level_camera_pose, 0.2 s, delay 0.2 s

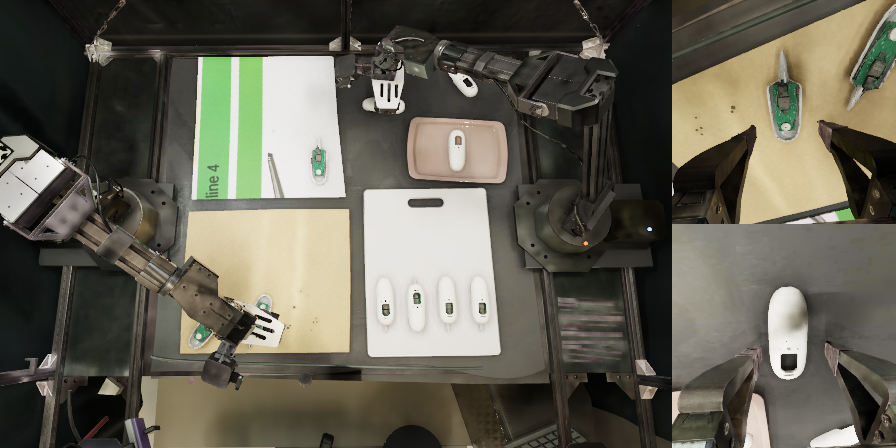R 112 960 512, -2 100 1, 5 -1 100, 56. L -163 919 16, 0 100 -1, -95 1 31, 55. Camera 986, 0 98 22, 100 0 0
R528740378498600501505499600056 L459730254500600499405501531055

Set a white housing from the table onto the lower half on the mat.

R529743377500600500505500600056 L459730254500600499405501531056
